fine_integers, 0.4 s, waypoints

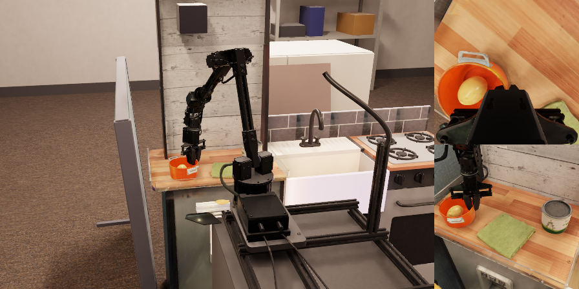R 278 116 39, -4 7 -100, 64 -76 -8, 4. Camera -921 231 561, 92 -14 -37, -16 -99 -1
27807,11596,3897,-28756,-10459,193,442

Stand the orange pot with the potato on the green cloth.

27317,11365,7045,-28723,-10550,288,0
